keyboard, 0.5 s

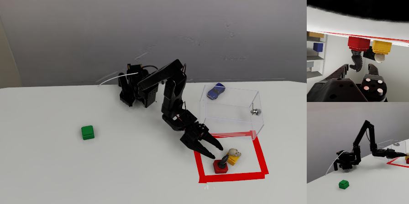R 205 679 363, 72 19 -67, 65 15 74, 32. Camera 730, 5 79 61, 100 -6 0

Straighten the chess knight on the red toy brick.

> a1 e1 j1
